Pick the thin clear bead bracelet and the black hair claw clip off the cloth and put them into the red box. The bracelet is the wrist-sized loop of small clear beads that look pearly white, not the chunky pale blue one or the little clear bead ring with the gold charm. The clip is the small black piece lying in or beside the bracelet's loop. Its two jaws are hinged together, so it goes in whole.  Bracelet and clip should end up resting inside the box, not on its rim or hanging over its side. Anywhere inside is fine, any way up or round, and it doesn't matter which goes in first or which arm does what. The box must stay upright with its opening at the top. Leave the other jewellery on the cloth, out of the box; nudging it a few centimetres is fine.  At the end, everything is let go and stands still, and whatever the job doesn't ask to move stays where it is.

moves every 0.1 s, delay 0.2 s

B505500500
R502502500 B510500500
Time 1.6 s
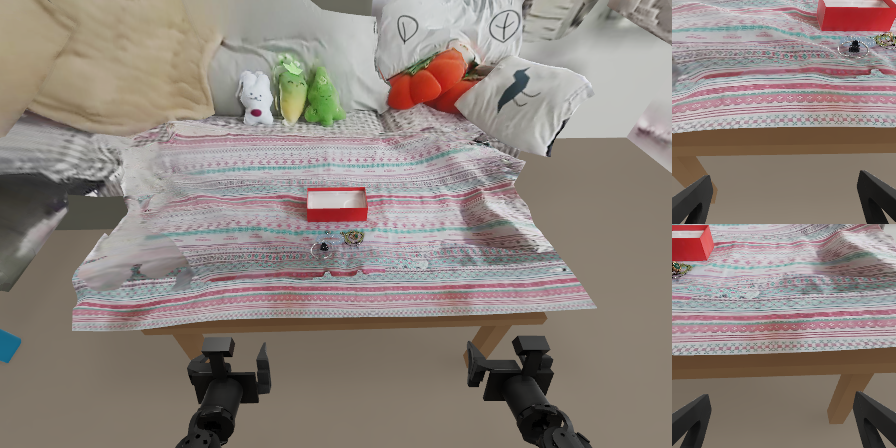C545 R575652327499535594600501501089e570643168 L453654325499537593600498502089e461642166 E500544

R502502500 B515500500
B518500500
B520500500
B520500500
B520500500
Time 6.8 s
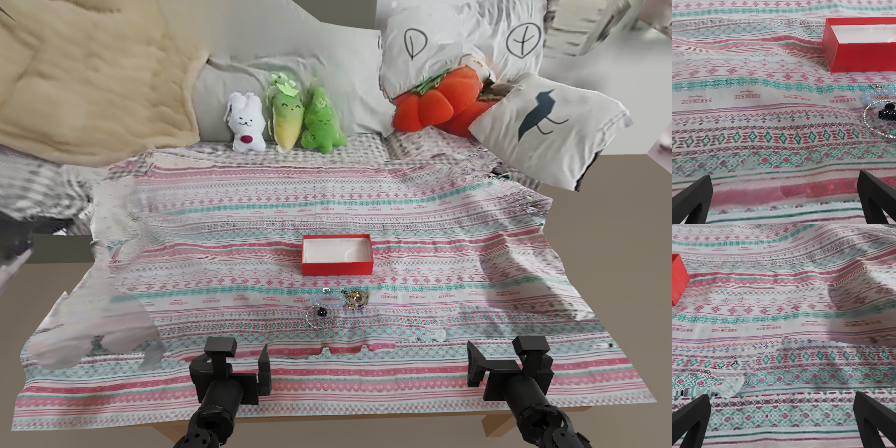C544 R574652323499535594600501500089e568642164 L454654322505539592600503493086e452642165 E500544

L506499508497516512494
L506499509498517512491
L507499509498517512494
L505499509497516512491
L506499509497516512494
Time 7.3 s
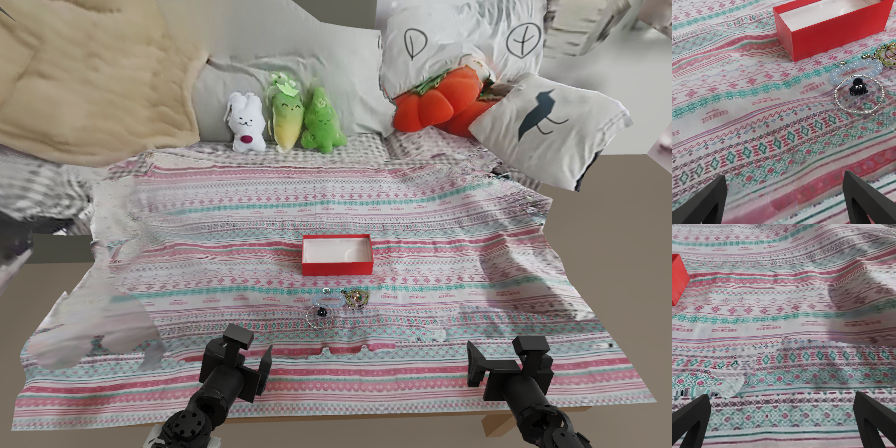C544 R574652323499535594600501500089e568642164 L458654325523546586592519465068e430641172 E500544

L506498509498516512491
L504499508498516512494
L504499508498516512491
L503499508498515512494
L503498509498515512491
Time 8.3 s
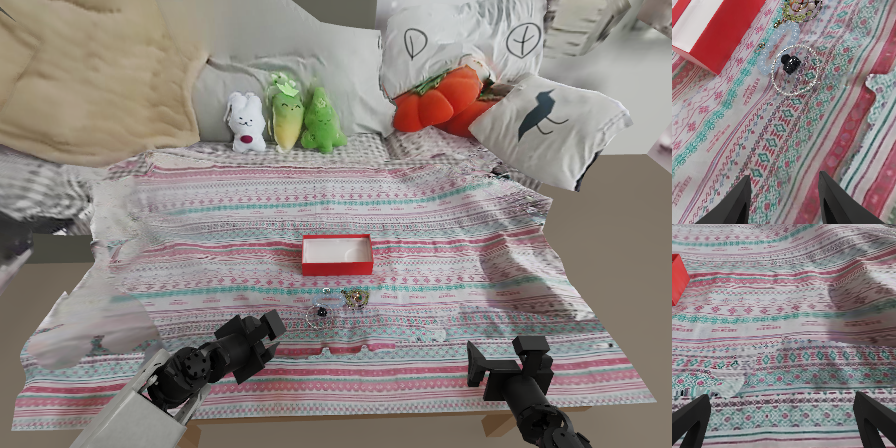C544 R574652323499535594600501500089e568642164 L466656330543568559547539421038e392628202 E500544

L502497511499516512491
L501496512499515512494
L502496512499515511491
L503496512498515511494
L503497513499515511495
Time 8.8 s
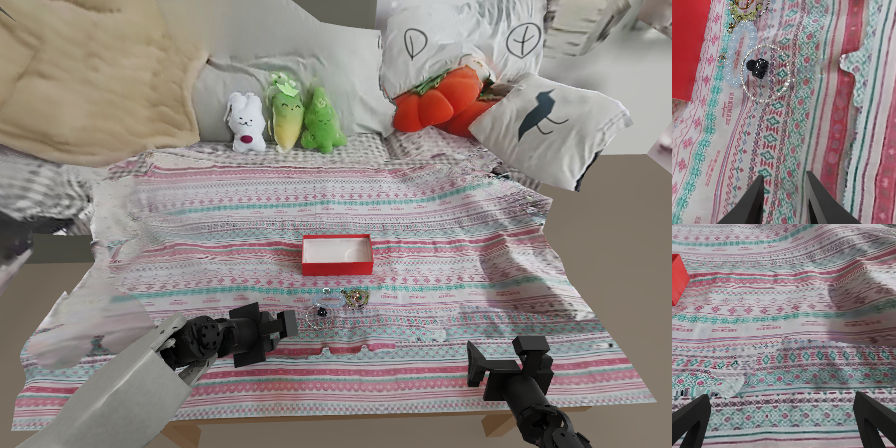C544 R574652323499535594600501500089e568642164 L469658332544579543515541410023e384621220 E500544

L504497514499515511500
L506497514499515511500
L507497515499515510500
L508498515499515510500
L510499515498515510500
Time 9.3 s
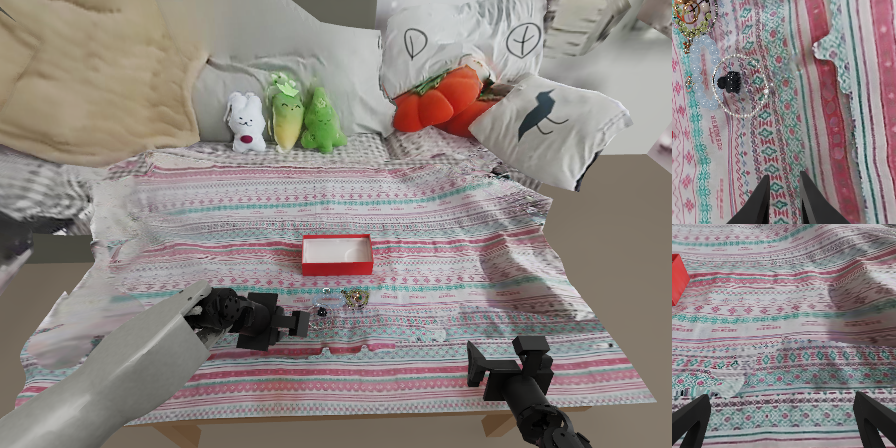C544 R574652323499535594600501500089e568642164 L472660335537589527482535408018e384617236 E500544

L511499513498516510500
L511499514499516510500
L510499514499515510500
L511501513498515510500
L512501512498516509500
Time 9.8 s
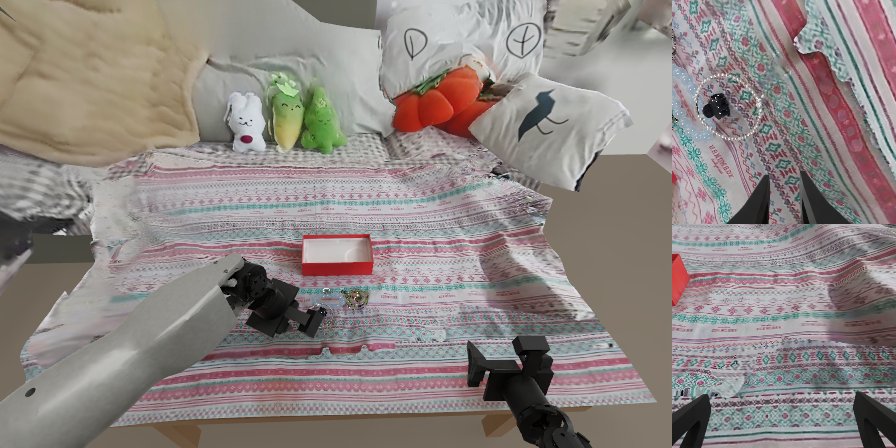C544 R574652323499535594600501500089e568642164 L475662339525596513451524416018e390615251 E500544

L512502512498516509500
L508499509499509506500
L507500509499507505500
L506502506499509506500e506490521
L505503507499510507500e505487522
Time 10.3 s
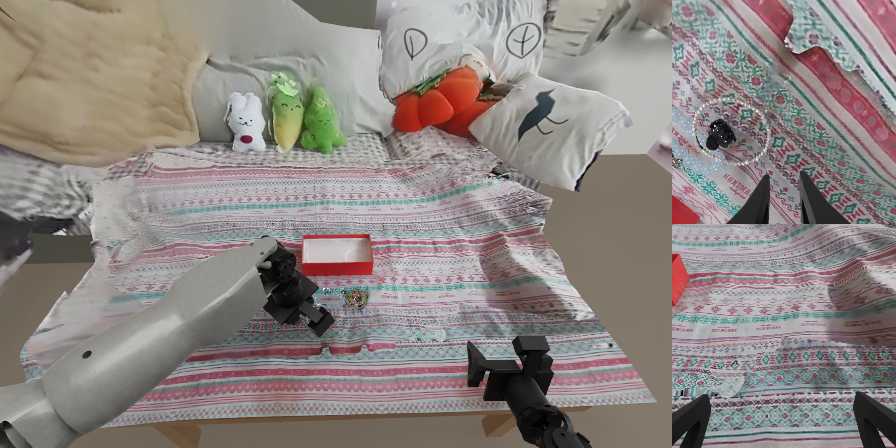C544 R574652323499535594600501500089e568642164 L479663342514599505432513428018e397614263 E500544

L506498510500510506500
L506496511499509506500
L506499507499508505500
L506502503499506504500e503488516
L504501503499505503500e500485515
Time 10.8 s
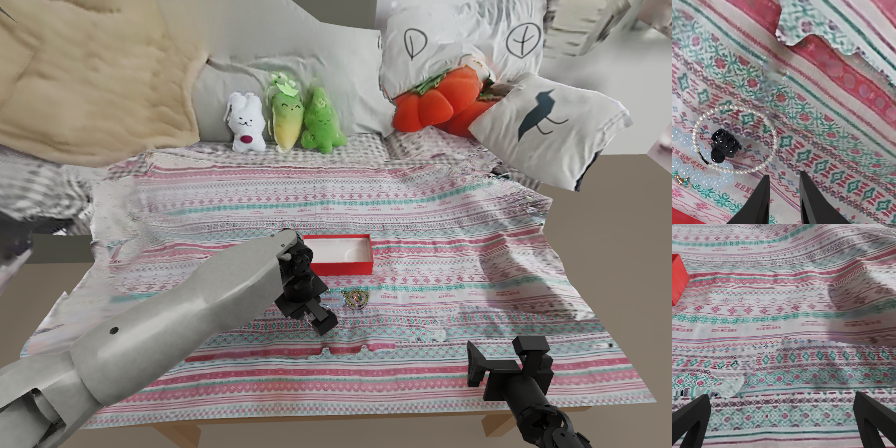C544 R574652323499535594600501500089e568642164 L481665345503600501420503440018e400611270 E500544

L500498505500503502500
L499492509
L499495505
hold
hold
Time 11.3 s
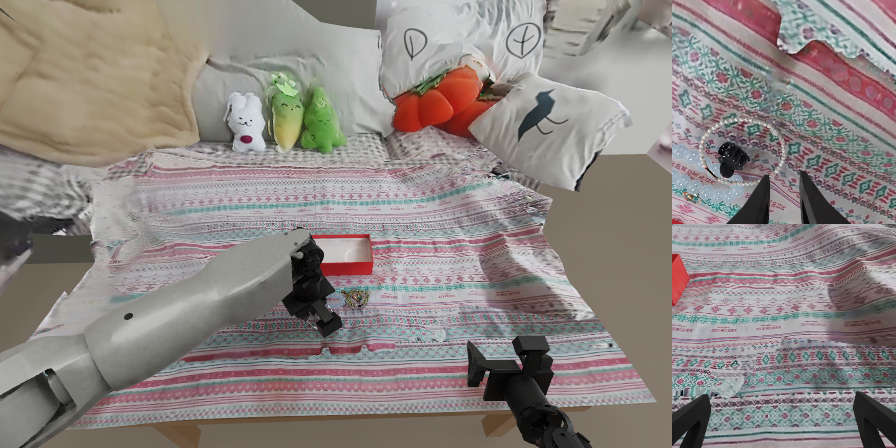C544 R574652323499535594600501500089e568642164 L483666345500600499417500444018e401608274 E500544

hold
L500503500
L500506500500502500500
L500505500
L500507499e497492505
L501508498500502500500e496490506
L499503501
L498500505
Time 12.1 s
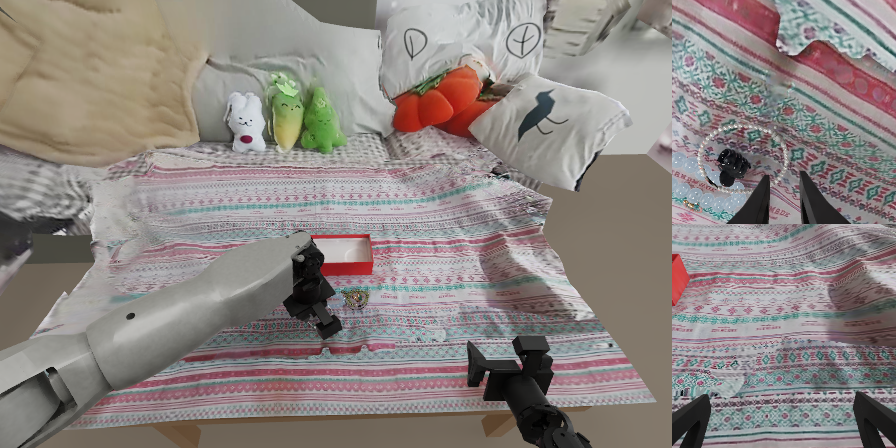C544 R574652323499535594600501500089e568642164 L483670343500600499415499447018e401607275 E500544

L499502504501501500500
L499504501
L500505500e498493504
L500507499e498493504
L499503501
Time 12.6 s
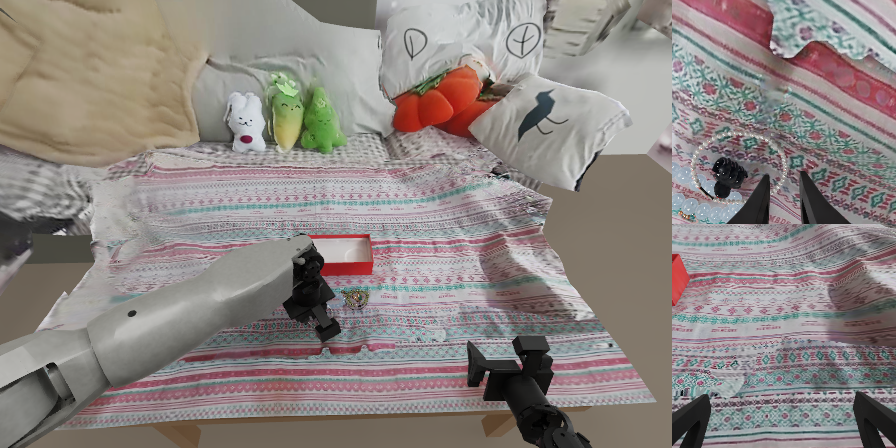C544 R574652323499535594600501500089e568642164 L483671345500600500414500448018e400606276 E500544

L498500504
L499501503
L499502502
L500503501
L500503500e498495503
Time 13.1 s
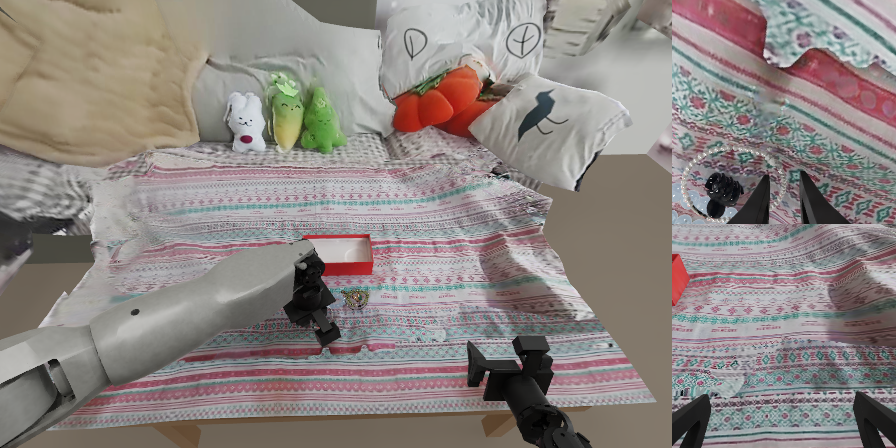C544 R574652323499535594600501500089e568642164 L483673344499600499414499449018e400604277 E500544

L500504499e498494503
L499503501
L498502502
L499503501
L499504500
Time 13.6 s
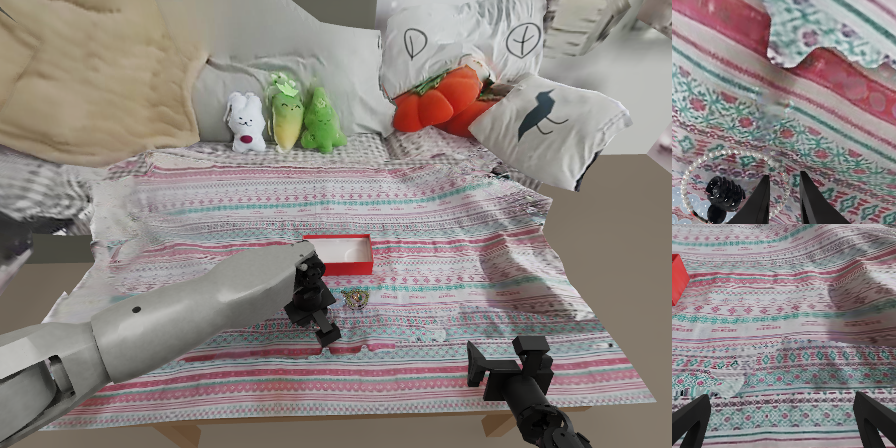C544 R574652323499535594600501500089e568642164 L483674345500600500414500449018e400603277 E500544

L500505499
L500506499
L500506499
L499507500
L499507500
L500500500
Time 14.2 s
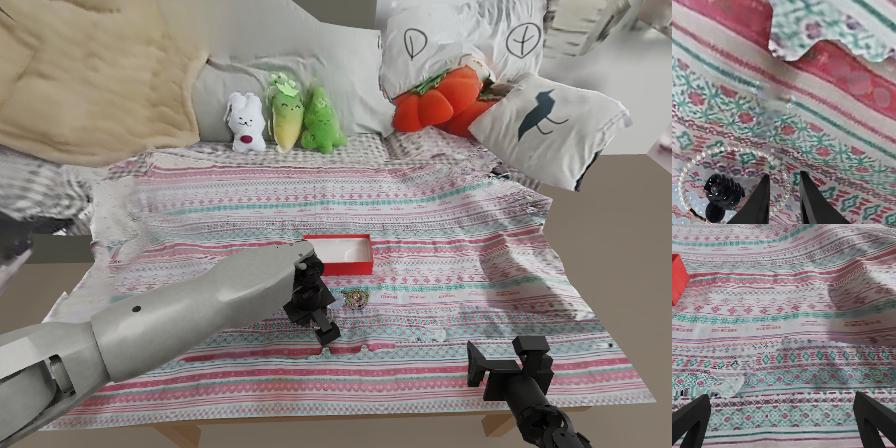C544 R574652323499535594600501500089e568642164 L483674346500600500414500448018e400603278 E500544

L500500500
hold
L500502499
L500504499
L500506499
L500505499500500500495
L500504499500500500495
L500504499500500500493
L500503499500500500495
L500503499500500500495
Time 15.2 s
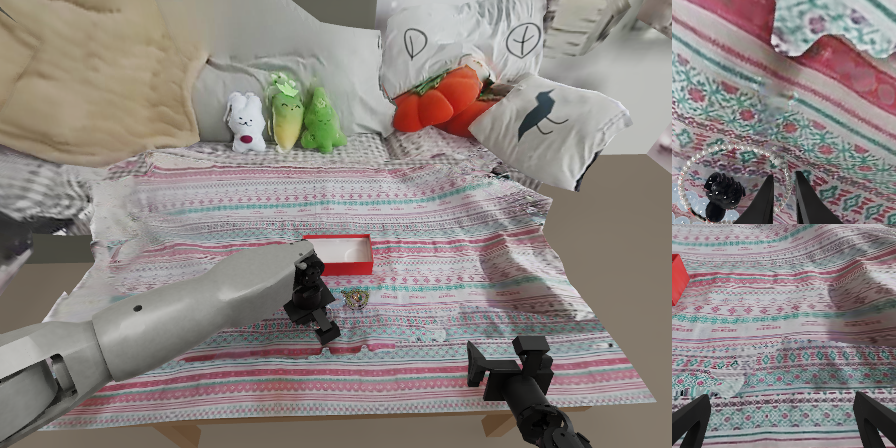C544 R574652323499535594600501500089e568642164 L483675346500600500415500448011e400603278 E500544

L500503499500500500495
L500503499500500500495
L500503498
L500503498
L500502498
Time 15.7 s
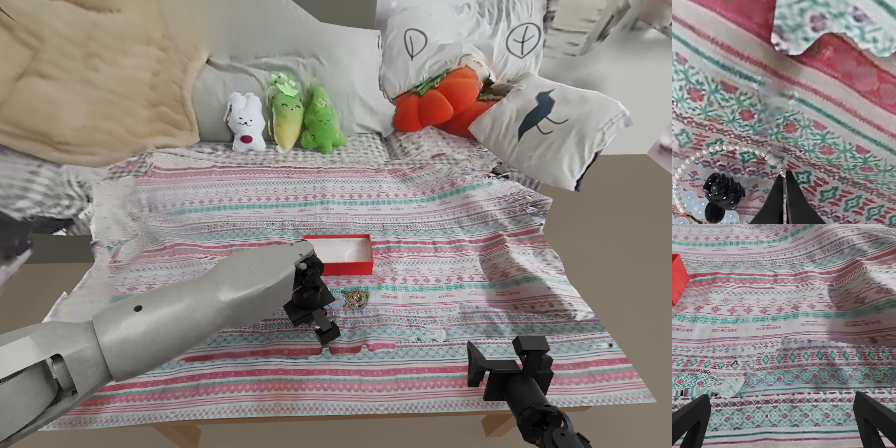C544 R574652323499535594600501500089e568642164 L483675346500600501415500448002e400603278 E500544

L500499498499500500506
L500495498
L501487499
L500479500
L502471501
L499466505
L498465507e491480508
L499468506e492480508
L498474505
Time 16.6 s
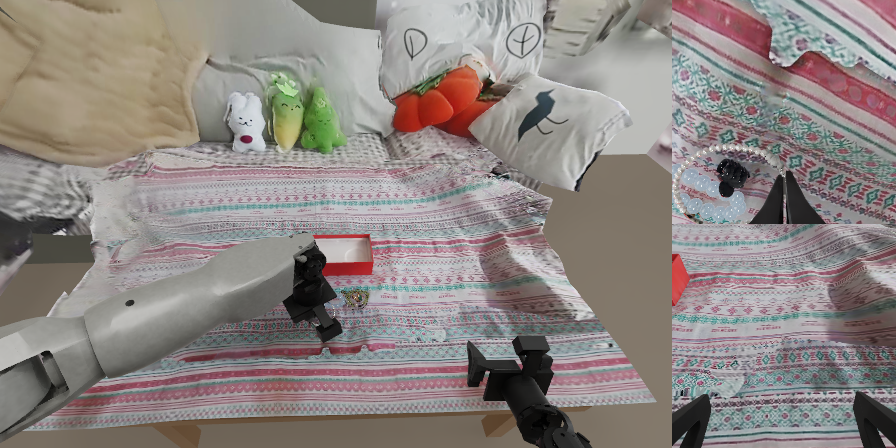C544 R574652323499535594600501500089e568642164 L484665344500600499414499448002e399600279 E500544

L499481503
L499490502
L499494501e497493502
L499496501e498494502
L499495503
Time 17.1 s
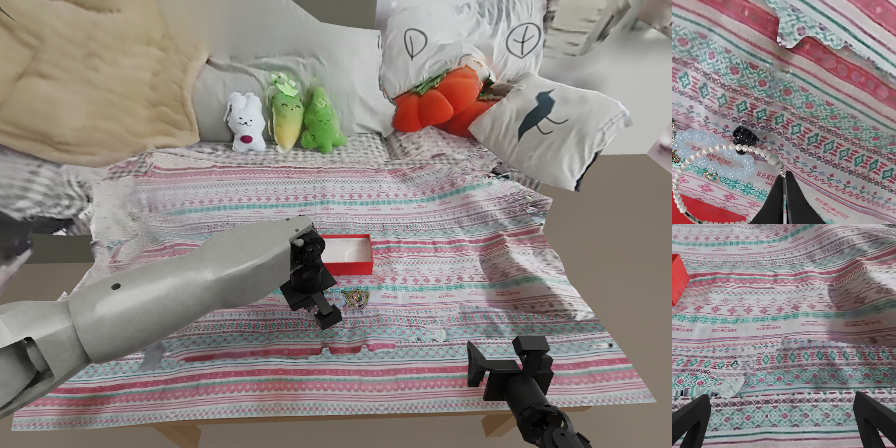C544 R574652323499535594600501500089e568642164 L483659345500600499414499448002e397596281 E500544

L500495503
L500495503
L500496503
L500496503
L501493507
L502491511501501499500
L504487523
L506483532501502500500
L510482539e518484524
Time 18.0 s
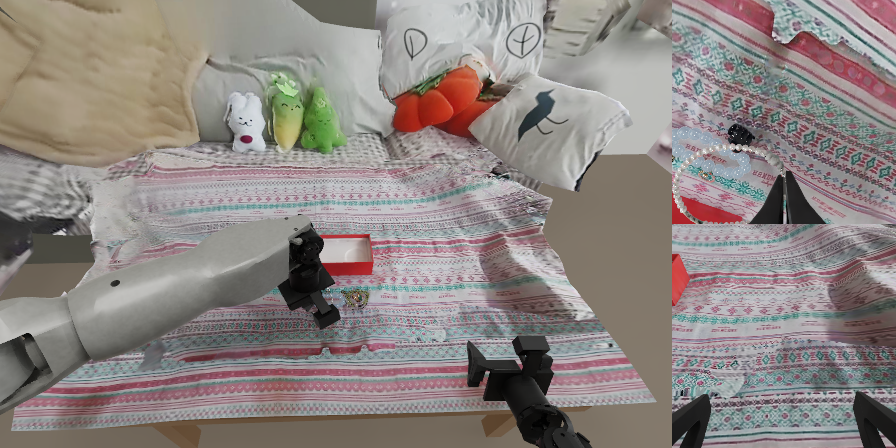C544 R574652323499535594600501500089e568642164 L482659348499600499414499448002e398594283 E500544

L512482540502502499500e520483525
L509484535
L508488534501502499500
L509494536501503499500
L509495534
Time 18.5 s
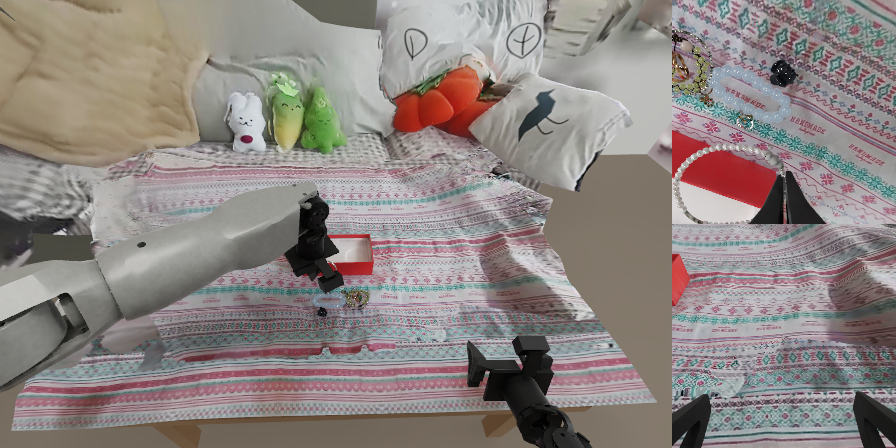C544 R574652323499535594600501500089e568642164 L485653365499600500413499451002e406589292 E500544

L511494534501502499500e524489519
L510494537501503500500e527487520
L509492535
L510499528
L508508522501501499500
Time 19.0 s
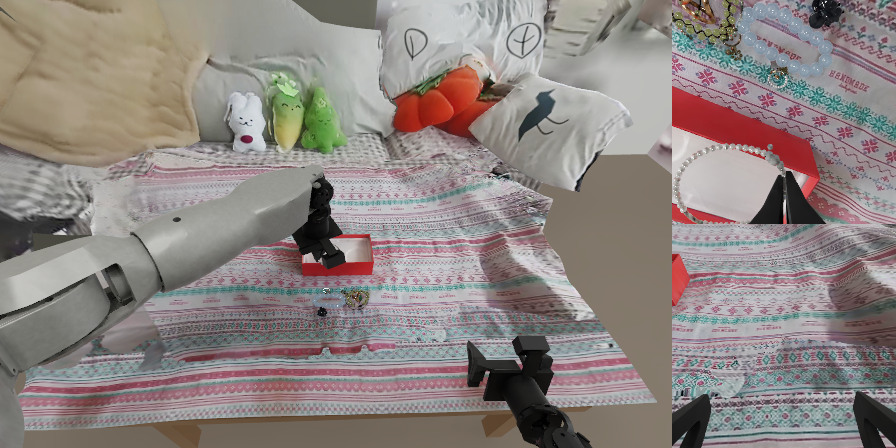C544 R574652323499535594600501500089e568642164 L487655380499600500411499454002e416587298 E500544

L507511519
L505507511
L504508504
L503509501
L503511500
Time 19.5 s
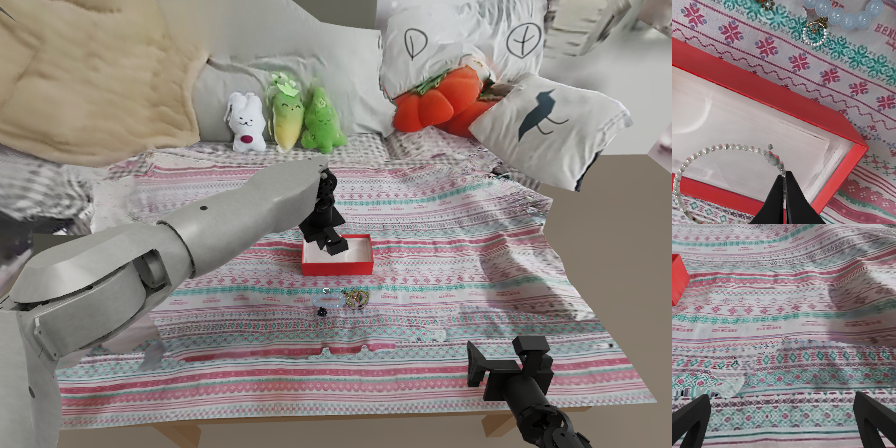C544 R574652323499535594600501500089e568642164 L489657389500600502411501454002e424587302 E500544

L502510500
L503508500
L503504501
L503504500
L502505500
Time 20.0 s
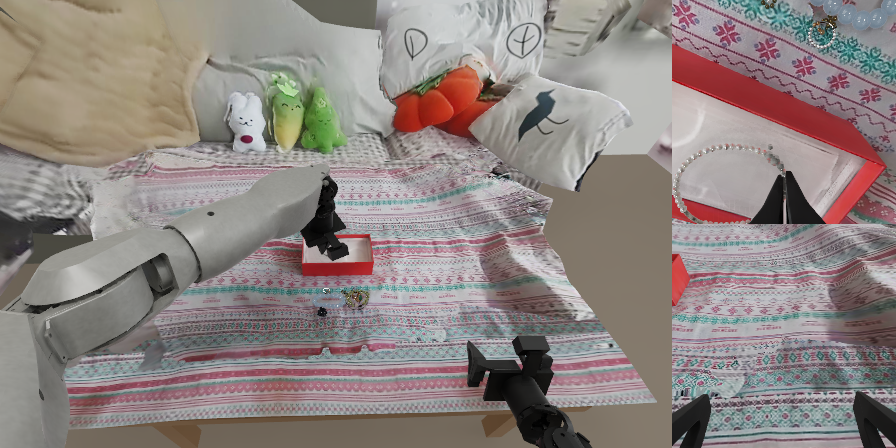C544 R574652323499535594600501500089e568642164 L489662389500600501411500454002e426589302 E500544

L502506500
L502504499499501500514
L503500499500501500513
L503498500500501499508
L502498500
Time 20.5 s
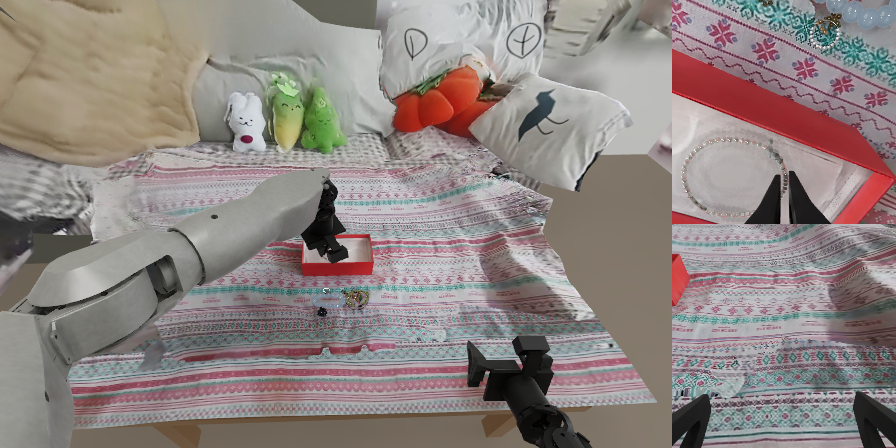C544 R574652323499535594600501500089e568642164 L489665389500600501411500455013e427590302 E500544

L502498500
L501498501
L502498501
L502498500
L502498500
L502498500
L502498500
L502498500
L501498500
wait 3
L501494500
L501490500
L501479499
L499471497
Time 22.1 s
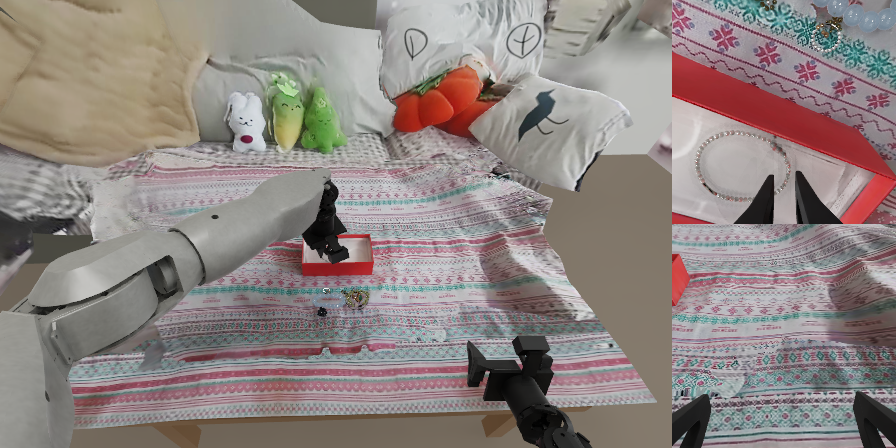C544 R574652323499535594600501500089e568642164 L490664388500600501410500456013e426589301 E500544

L498470487501496500507
L497474477501492500507
L497487480500495500505
L496497477500495500510
L496502469500492501509
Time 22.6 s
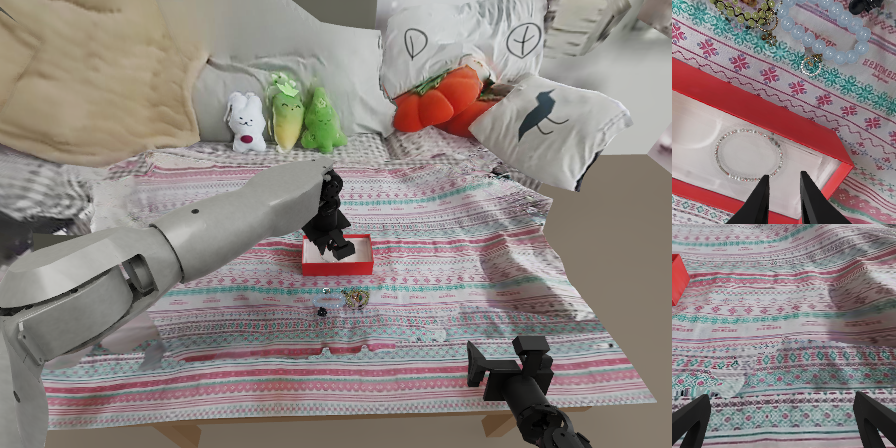C544 R574652323499535594600501500089e568642164 L492652380500600501413501451019e419587300 E500544

L498503468499494500505
L498505470499494500510
L497506469500491500510e481500490
L497505473500493500506e483498492
L497510476499497501500
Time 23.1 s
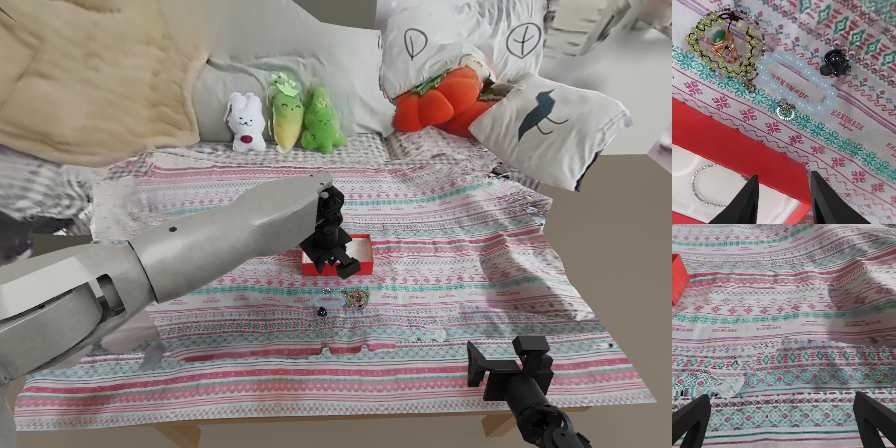C544 R574652323499535594600501500089e568642164 L492654366500600501420501440037e411589295 E500544

L498511480
L499512480
L499510486
L497511490500499500500
L498509493
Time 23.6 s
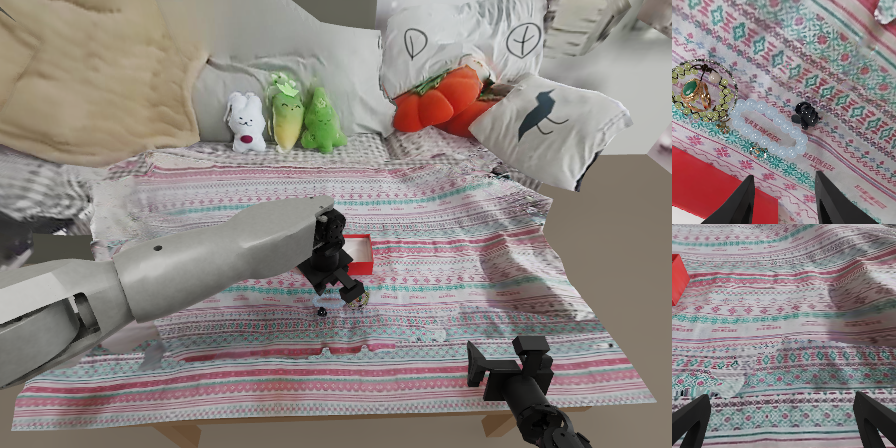C544 R574652323499535594600501500089e568642164 L492659355500600500421500438037e406590291 E500544

L497509493
L498509493e497498499
L499508494e497497500
L498504496
L499501499
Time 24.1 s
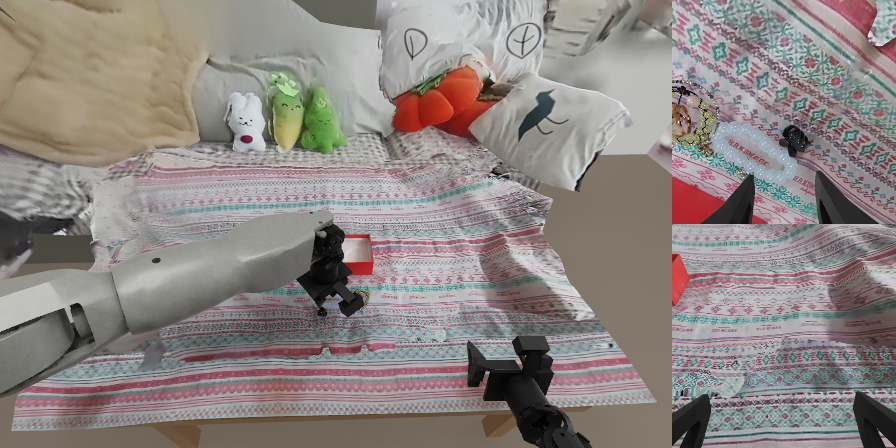C544 R574652323499535594600501500089e568642164 L491665351499600499422499438037e405591290 E500544

L499501500501498500500
L499503498
L499501499
hold
hold
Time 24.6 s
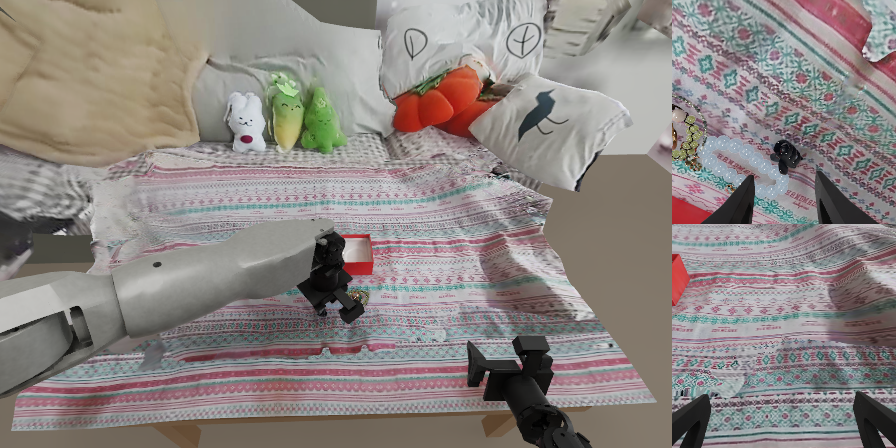C544 R574652323499535594600501500089e568642164 L492665351499600500423500437037e405591289 E500544

hold
hold
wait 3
L499502500500503500500
L499504500500506500500
L499506501500508500500
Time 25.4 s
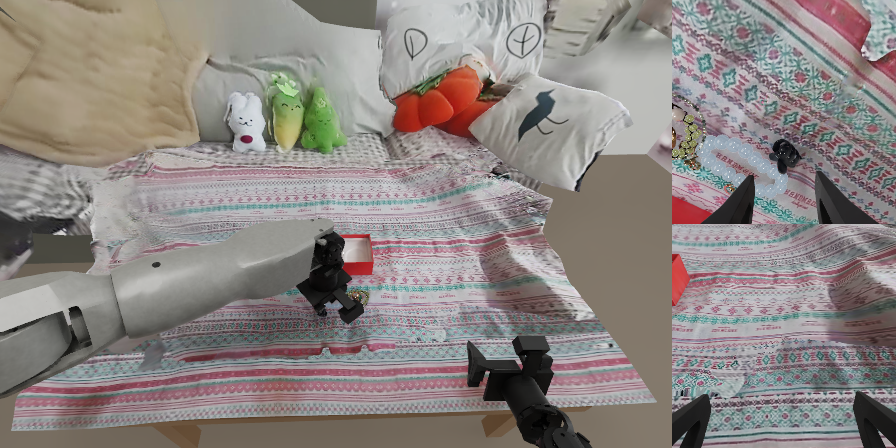C544 R574652323499535594600501500089e568642164 L491665351499600500422500437037e404591289 E500544

L499508501499509500500
L498508502499510500500
L499507502500510500500
L500508501500508500500
L500510500500505500500
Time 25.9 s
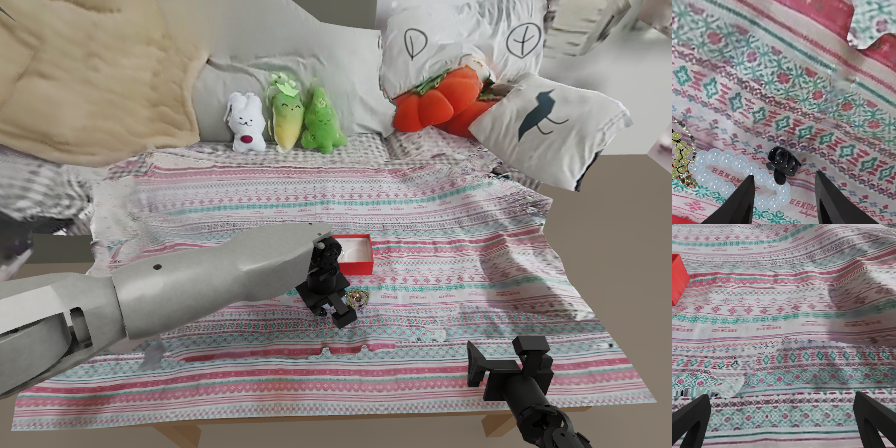C544 R574652323499535594600501500089e568642164 L490669351500600499413500450037e404591289 E500544

L500509501
L502508500
L503507500
L503507498
L502507498
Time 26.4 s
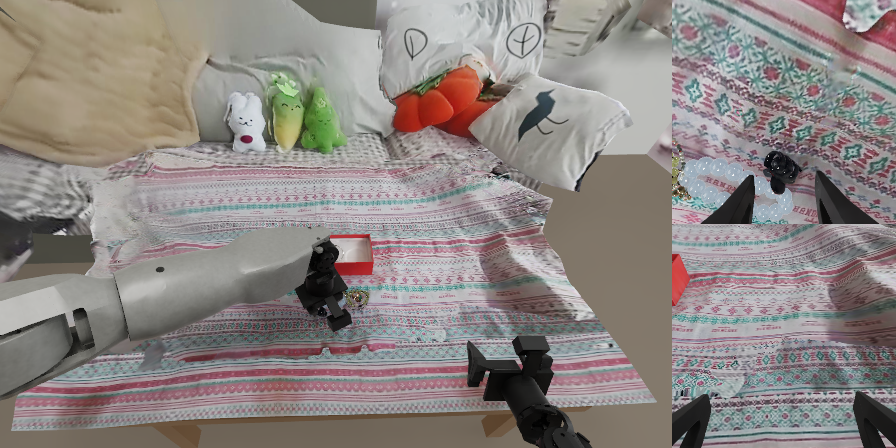C544 R574652323499535594600501500089e568642164 L490672352500600500412500453037e404592289 E500544

L502506498
L502504499500501500495e503507498
L503503499500501500495e502506498
L503503498499500500492
L503501499499500500492
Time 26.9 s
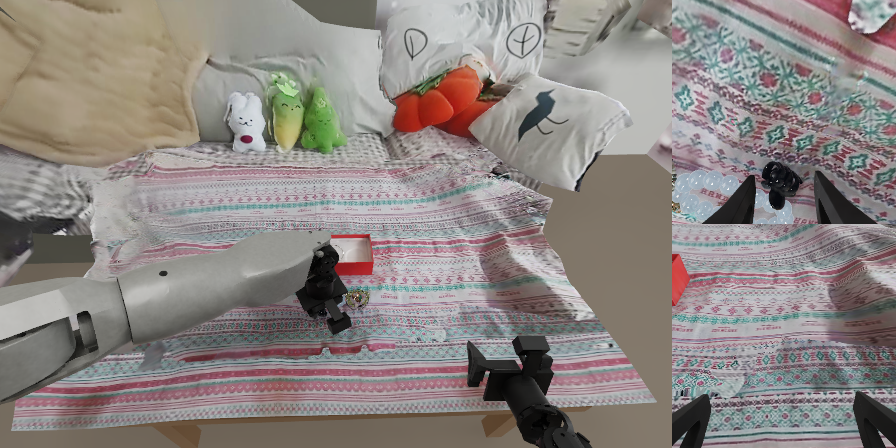C544 R574652323499535594600501500089e568642164 L490674352500600501411500454033e405593289 E500544

L502500500500501500492
L502500499500501500492
L502500499500500500492
L502500500500500500495
L502500500500501500495
